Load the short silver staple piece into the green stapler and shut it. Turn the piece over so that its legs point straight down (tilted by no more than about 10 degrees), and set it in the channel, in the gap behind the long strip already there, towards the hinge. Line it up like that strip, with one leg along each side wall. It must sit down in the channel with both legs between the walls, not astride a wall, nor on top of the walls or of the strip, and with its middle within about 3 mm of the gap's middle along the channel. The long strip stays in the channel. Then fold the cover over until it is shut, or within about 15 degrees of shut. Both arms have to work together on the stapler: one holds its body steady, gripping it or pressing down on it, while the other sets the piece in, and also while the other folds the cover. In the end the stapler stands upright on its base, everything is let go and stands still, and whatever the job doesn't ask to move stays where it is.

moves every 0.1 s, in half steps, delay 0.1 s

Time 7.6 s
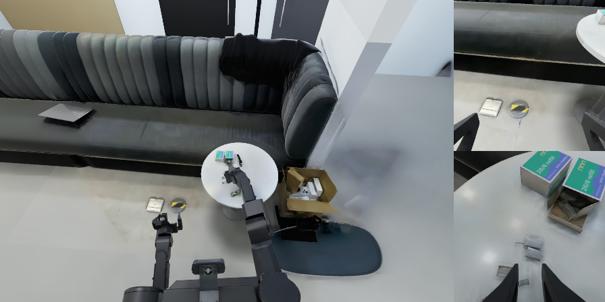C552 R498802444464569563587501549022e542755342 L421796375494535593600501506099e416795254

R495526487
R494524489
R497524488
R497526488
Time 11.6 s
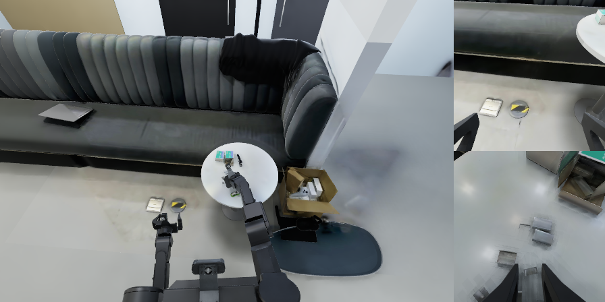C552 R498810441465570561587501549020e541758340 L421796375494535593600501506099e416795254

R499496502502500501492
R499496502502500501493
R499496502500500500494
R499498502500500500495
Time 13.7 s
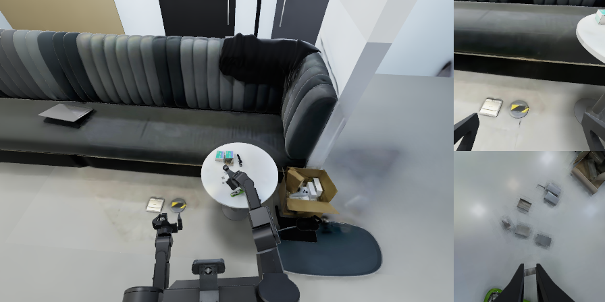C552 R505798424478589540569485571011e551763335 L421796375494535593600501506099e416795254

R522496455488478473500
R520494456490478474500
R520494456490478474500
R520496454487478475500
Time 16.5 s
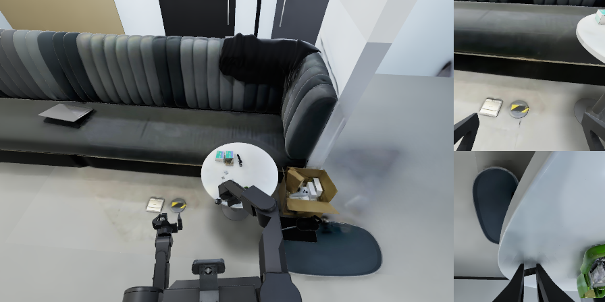C552 R516810399551586506488500599011e539726354 L421796375494535593600501506099e416795254

R499498502502500495500
R499498502504498491500
R498500499503498493500
R496500500e486490502
R496500498498498499514e488490501
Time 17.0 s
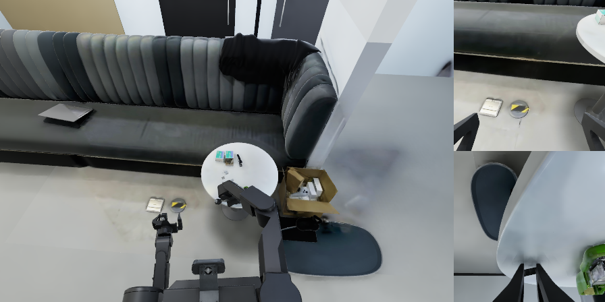C552 R517810399554584507489499599011e538726354 L421796375494535593600501506099e416795254

R496498498499496497513
R494500499500498500508
R494500499
hold
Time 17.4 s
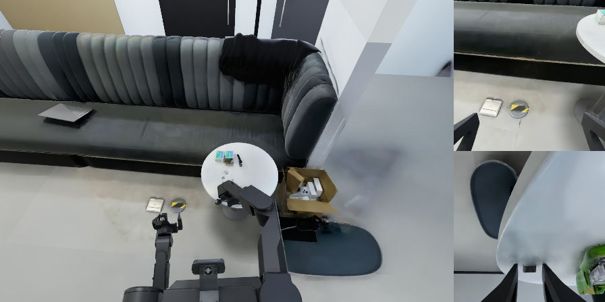C552 R517810399554584507488500599022e537725355 L421796375494535593600501506099e416795254

hold
hold
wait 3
R500488500
R500478500
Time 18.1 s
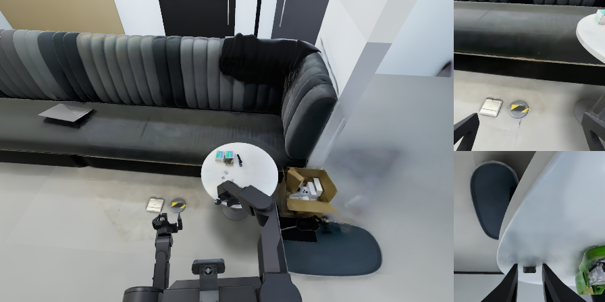C552 R516810399554584507488500599022e537725355 L421796375494535593600501506099e416795254

R499474502499500513500
R503474503498500523500e536454507
R512478503497502531500e550452505
R520476509500498529500
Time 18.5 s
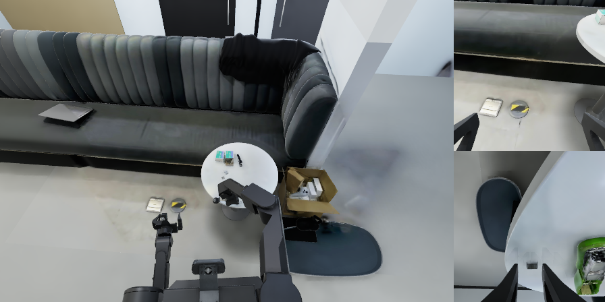C552 R514805399540591505487500599022e542721355 L421796375494535593600501506099e416795254

R518490499496500533500
R515494496493500534500
R510492502497500536500
R509492504497502536500
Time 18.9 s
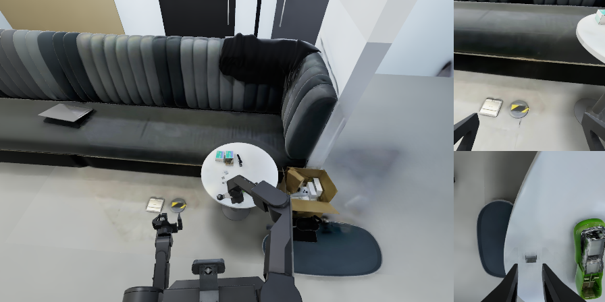C552 R515805399516599503486500599022e552717354 L421796375494535593600501506099e416795254

R514492502495502535500
R516496503497502536500
R517498501494504537500
R521502498493504536500
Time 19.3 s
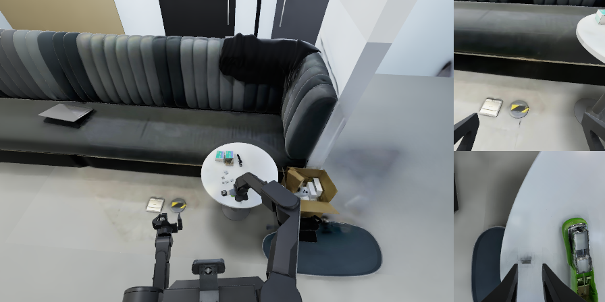C552 R515802399488599499485499599022e561717352 L421796375494535593600501506099e416795254

R521510498493504534500
R525508502493506534500
R527506503493508534500
R528508506496508533500
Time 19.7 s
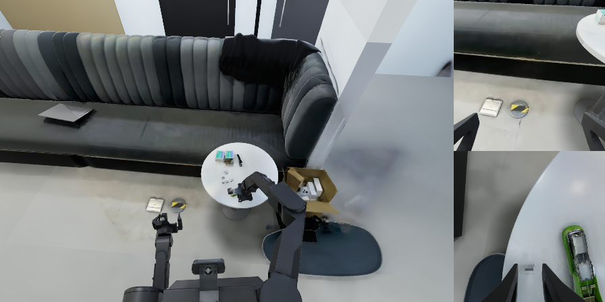C552 R515802399462592495484499599022e566719350 L421796375494535593600501506099e416795254

R528510501494506532500
R526508501492506533500
R523512504494506528500
R522514505496508523500e505524494
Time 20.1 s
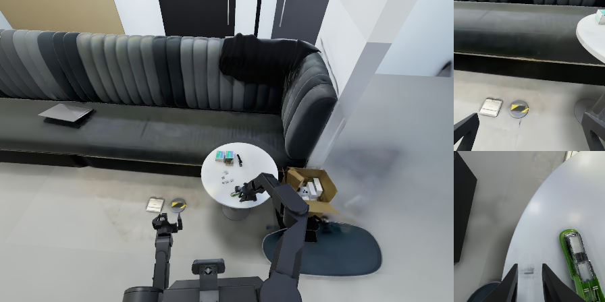C552 R516802399440579492484498599022e568721349 L421796375494535593600501506099e416795254

R513520499495506515500
R507522499496504514500
R507524499498502510500
R501526498496502509500
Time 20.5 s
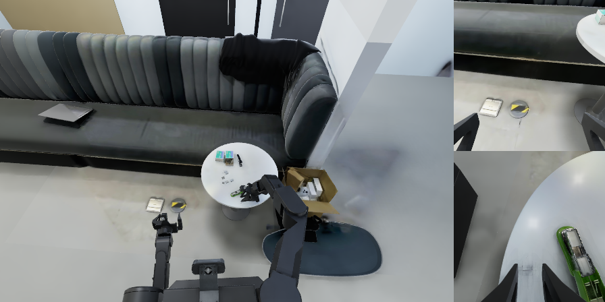C552 R517803400430571492486498599022e568724349 L421796375494535593600501506099e416795254

R505528494
R511524494
R512514497
R511512496
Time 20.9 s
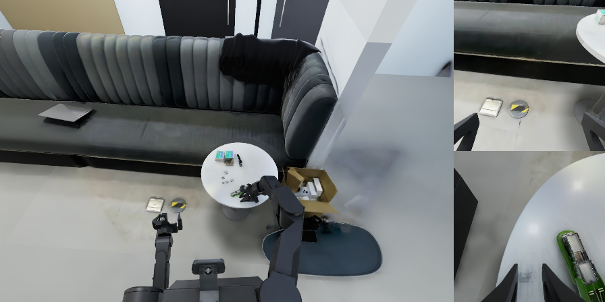C552 R516805400428569491486499599022e565725349 L421796375494535593600501506099e416795254

R511512496
R511512496
R511510496
R508506497
R503502499
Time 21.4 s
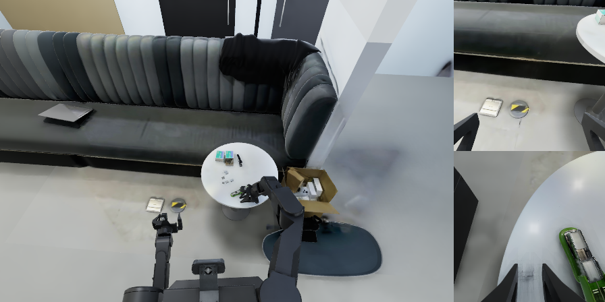C552 R517806399429570491486500599022e565726349 L421796375494535593600501506099e416795254

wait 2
R503504499
R505506498
R505510498
R507510499
R505510498
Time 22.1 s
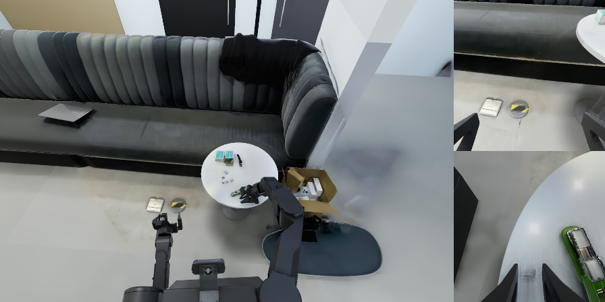C552 R517807399429569491487500599022e565726349 L421796375494535593600501506099e416795254

R501510498
R501510498
R503510499
R500506500
